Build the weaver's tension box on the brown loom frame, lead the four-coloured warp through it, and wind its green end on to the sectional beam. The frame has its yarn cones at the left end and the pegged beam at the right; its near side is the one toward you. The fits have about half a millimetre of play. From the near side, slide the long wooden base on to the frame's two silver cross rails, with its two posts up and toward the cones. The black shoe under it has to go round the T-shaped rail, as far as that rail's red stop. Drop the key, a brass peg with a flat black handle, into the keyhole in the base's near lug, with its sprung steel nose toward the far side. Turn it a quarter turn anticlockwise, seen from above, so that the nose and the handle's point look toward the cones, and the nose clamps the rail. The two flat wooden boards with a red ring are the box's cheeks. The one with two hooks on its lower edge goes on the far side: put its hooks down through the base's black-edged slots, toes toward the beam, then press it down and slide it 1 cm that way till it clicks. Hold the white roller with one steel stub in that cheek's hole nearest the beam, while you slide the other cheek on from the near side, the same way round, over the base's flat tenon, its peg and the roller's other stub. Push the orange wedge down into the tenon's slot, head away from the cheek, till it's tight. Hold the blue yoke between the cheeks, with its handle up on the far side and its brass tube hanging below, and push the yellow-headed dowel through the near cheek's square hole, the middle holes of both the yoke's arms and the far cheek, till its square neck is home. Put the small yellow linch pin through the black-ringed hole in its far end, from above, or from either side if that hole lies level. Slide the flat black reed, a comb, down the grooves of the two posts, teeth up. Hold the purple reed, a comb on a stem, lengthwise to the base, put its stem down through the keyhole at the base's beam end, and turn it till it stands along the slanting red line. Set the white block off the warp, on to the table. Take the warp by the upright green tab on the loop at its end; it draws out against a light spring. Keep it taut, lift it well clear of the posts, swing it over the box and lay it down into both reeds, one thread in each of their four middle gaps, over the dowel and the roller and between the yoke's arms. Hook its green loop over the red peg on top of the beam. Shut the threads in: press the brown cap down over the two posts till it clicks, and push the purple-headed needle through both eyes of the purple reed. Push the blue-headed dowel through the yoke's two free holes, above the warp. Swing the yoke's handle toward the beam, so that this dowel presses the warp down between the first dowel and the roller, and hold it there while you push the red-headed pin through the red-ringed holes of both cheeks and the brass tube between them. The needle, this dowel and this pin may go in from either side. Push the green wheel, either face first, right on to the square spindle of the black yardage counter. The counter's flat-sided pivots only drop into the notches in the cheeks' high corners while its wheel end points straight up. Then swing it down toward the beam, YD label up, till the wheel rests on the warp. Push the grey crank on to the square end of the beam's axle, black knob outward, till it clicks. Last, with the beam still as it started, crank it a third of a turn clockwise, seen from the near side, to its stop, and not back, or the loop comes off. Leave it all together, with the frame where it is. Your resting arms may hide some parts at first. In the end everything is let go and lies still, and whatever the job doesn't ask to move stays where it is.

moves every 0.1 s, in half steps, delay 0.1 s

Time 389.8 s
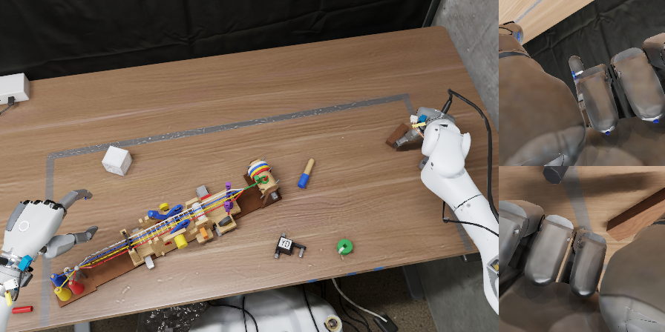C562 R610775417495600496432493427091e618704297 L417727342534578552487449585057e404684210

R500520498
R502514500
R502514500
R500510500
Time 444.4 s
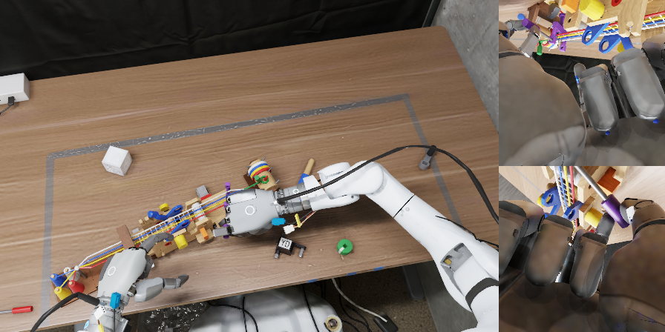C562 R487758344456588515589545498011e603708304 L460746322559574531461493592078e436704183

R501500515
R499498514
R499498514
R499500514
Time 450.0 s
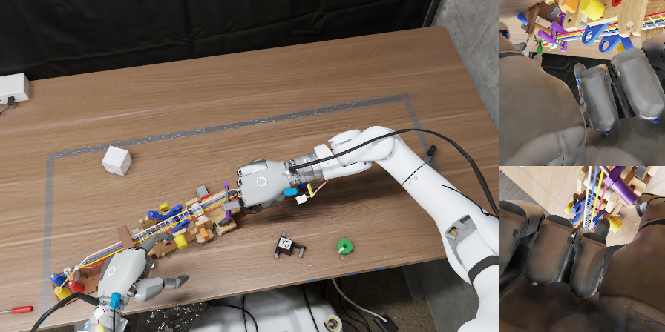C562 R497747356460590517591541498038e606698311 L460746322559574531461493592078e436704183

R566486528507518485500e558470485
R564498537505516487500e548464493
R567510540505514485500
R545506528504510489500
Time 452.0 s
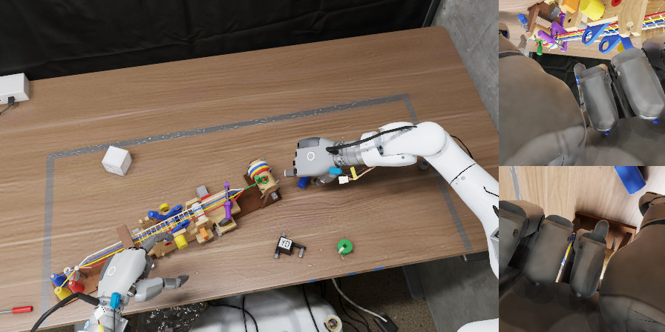C562 R536766383503595531593508464038e618692307 L460746322559574531461493592078e436704183

R499520504500502498500
R500518502
R500518502
R500518502498502498500
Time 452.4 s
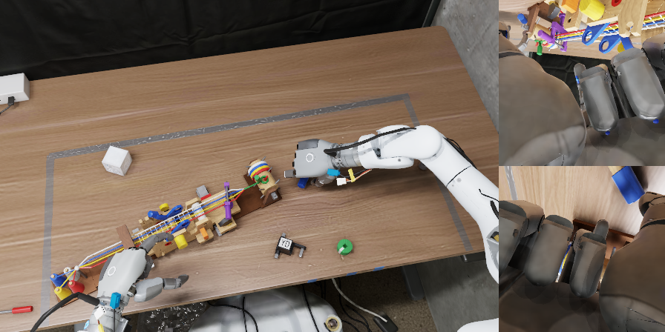C562 R536769384505595532593508463038e617693307 L460746322559574531461493592079e436704183

R500518502
R500512502
R500504502
R498500502
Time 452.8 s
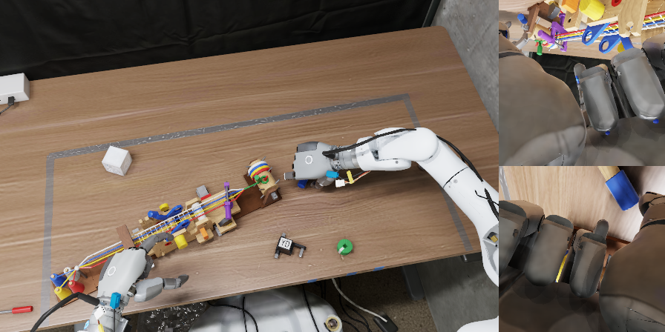C562 R537772384506595531592506462038e616694308 L460746322559574531461493592079e436704183

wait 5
R501514506500500500496
R500524510
R500528508
R499516504
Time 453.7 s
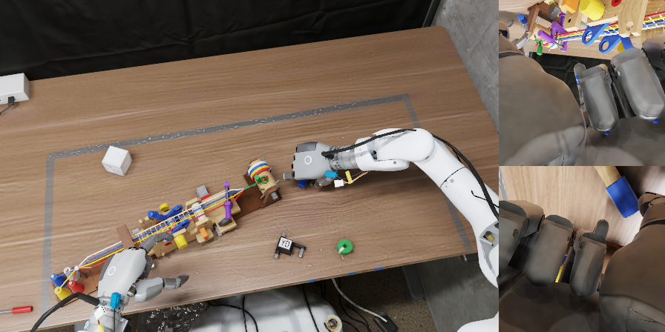C562 R536775386506595531592507462038e614695308 L460746322559574531461493592079e436704183

R502512502
R501512504
R502514502
R500514502
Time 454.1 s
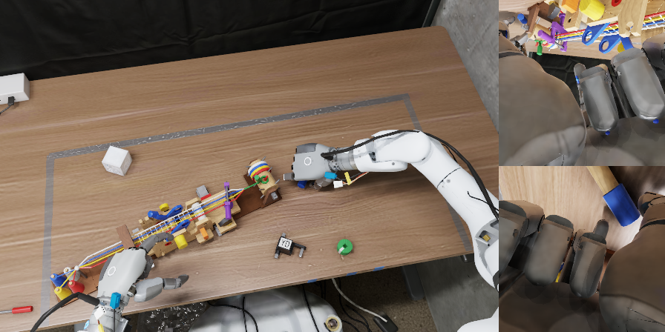C562 R537778386506595531592507462038e613695309 L460746322559574531461493592079e436704183

R500510502
R500508502500500500490
R500508502500500500490
R500506500
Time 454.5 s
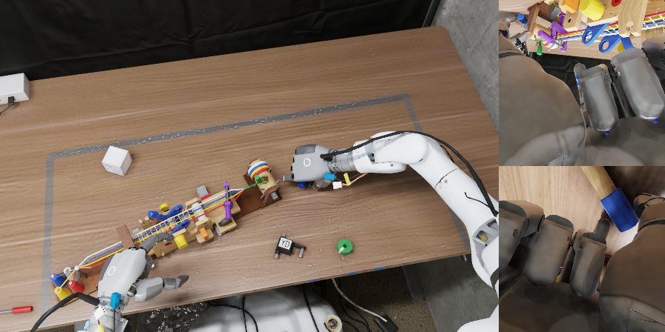C562 R537780387506595531592507462027e612696309 L460746322559574531461493592079e436704183

R500504500
R500502500500500500474
R500502500500500500474
R500500500500500500485
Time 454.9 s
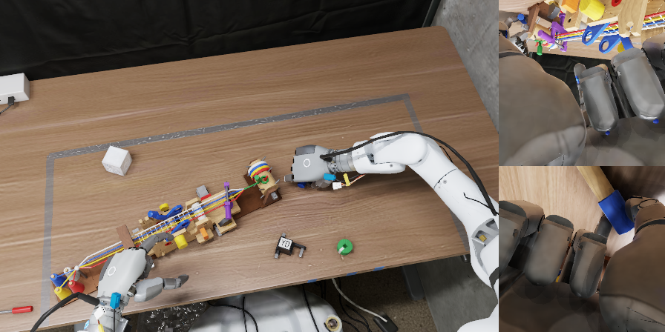C562 R537780387506595531592507462018e612696309 L460746322559574531461493592079e436704184

R500500500500500500485
R500500500500500500485
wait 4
R500474500 L475490513505502507480
R500446500 L448478524511506515480
R501452504 L455480521510504512494
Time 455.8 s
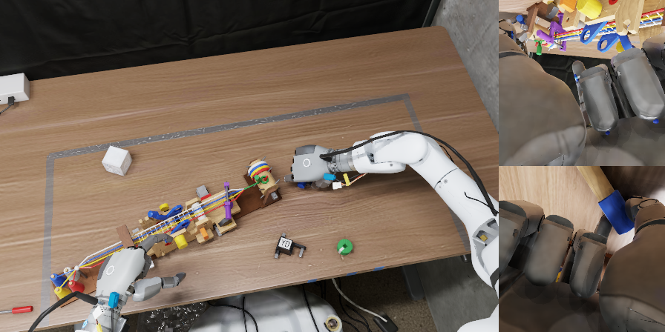C562 R536776386506595530592506462018e613695310 L456744324557576532463489592060e434704185

R500452502502494500490 L452478523512504513500
R496444491500488502490 L446476526513506515500
R491430494501486504490 L430470535517506518500
R494448501502492502490 L450480525512502513500
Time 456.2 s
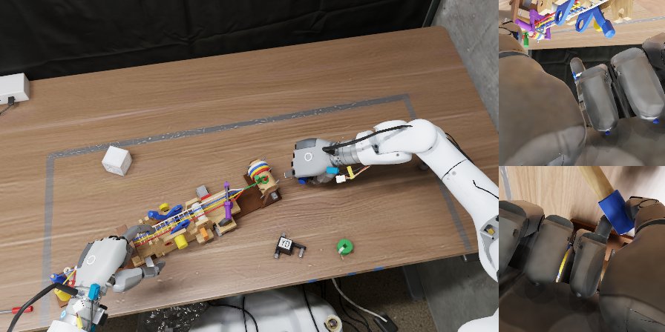C562 R535766384502595530595507468018e614692311 L447740329551578536468478592060e428704190

R488456489502490502490 L451480523510502512500
R480452476500486502490 L446476526513506515500
R473442470499484504490 L432468535516506520500
R483456484502490502490 L448476526512504513500
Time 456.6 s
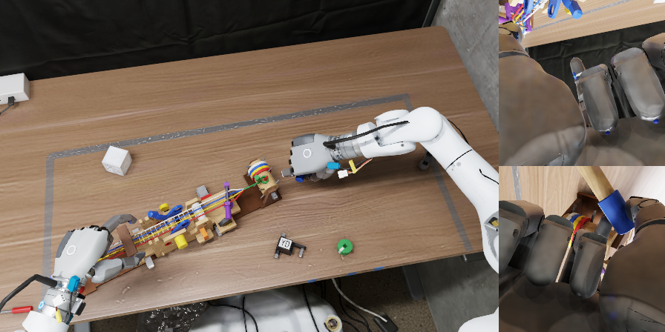C562 R531757380498596529597509477018e615688312 L437736333545579542474467591060e423704196

R480462480502490502490 L450476525512504513500
R472460466502488502490e511476506 L441476529513506515500
R464454458502484502490e511472508 L430468535517506518500
R481474474502490498490 L452476525512504513500
